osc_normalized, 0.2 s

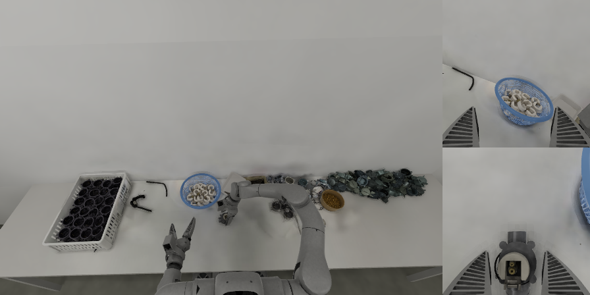R 469 28 42, -6 23 -97, 96 28 0, 85. L 361 255 243, 94 -1 -34, 12 -93 34, 119. Camera -79 40 1299, 68 0 -73, -2 -100 -2

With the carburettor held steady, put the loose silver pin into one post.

[-0.002, -0.002, 0.205, 0.000, 0.000, 0.000, -0.43, 0.000, 0.000, 0.000, 0.000, 0.000, 0.000, -0.98]
